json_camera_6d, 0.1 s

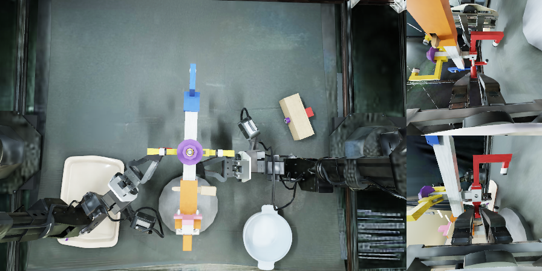R -19 71 573, -100 -3 -6, -6 7 100, 9. L -93 38 572, 78 -61 9, -6 7 100, 14. Camera 699, 5 -7 -100
{"right": {"position": [-0.019, 0.071, 0.573], "rotation": [0.028, -0.997, 0.076, -0.064, 0.074, 0.995], "gripper": 0.009}, "left": {"position": [-0.093, 0.038, 0.572], "rotation": [0.617, 0.787, -0.019, -0.059, 0.071, 0.996], "gripper": 0.014}}

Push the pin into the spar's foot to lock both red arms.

{"right": {"position": [-0.019, 0.071, 0.573], "rotation": [0.027, -0.997, 0.077, -0.063, 0.075, 0.995], "gripper": 0.000}, "left": {"position": [-0.089, 0.037, 0.571], "rotation": [0.615, 0.788, -0.014, -0.063, 0.067, 0.996], "gripper": 0.000}}
